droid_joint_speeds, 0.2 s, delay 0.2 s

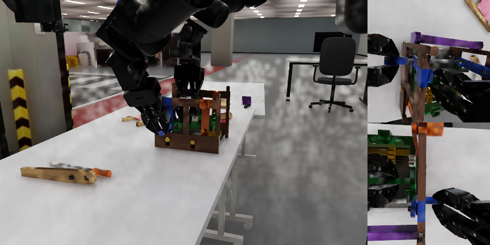R joints -73 -24 97 -93 -37 62 32, 420 -34 84, 0 17 -98, 100 -3 -1, 12. L joints -62 27 -85 -63 25 24 -60, 467 67 72, -19 -49 -85, -98 2 21, 16. Camera 174 842 318, 27 -92 -27, -96 -28 0

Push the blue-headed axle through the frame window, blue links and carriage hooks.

[0.00, 0.01, 0.00, 0.02, 0.00, 0.00, 0.01, 1.00, 0.00, -0.05, 0.00, 0.02, 0.00, 0.02, 0.02, 1.00]
